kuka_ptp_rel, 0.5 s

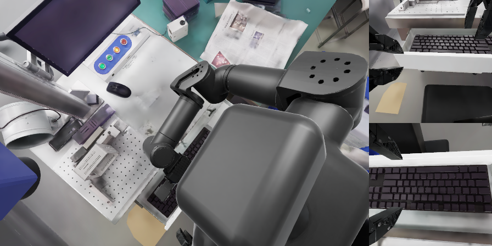R joints -51 -2 95 -94 -106 83 -48, 97 74 -26, -21 1 -98, 98 0 -21, 105. L joints 173 112 56 -131 24 58 90, -46 285 -2, 64 0 -77, -77 -1 -64, 33. Camera 152 18 839, 10 -13 -99, -79 -62 0

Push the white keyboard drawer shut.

R: PTP_REL {A1 -11.15, A2 -5.21, A3 4.66, A4 -10.47, A5 -17.07, A6 -6.43, A7 -7.56}
R: GRIP(105.5)
L: GRIP(32.2)
